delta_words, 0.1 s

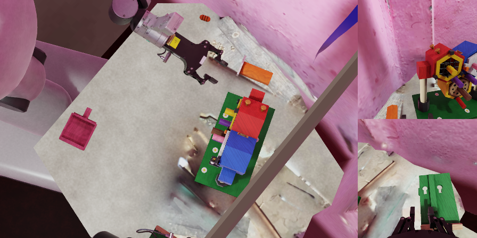R 62 1290 -96, 78 61 -13, -24 10 -96, 23. L 87 1241 336, 83 26 -49, -51 2 -86, 40. Camera 1343, 0 98 18, 100 0 0

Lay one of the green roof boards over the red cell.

R up 2 near 10 tipnear 2 tipleft 1 open 1 L down 1 tipaway 0 open 1
